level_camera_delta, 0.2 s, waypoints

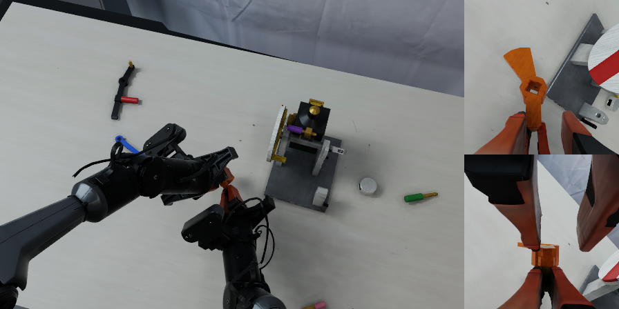R -4 804 293, -12 36 92, 77 -55 32, 7. L -25 772 314, 50 81 30, 75 -58 32, 27. Camera 895, 0 91 42, 100 0 0

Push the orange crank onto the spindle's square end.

R504487506500500500493 L478475489499501503501
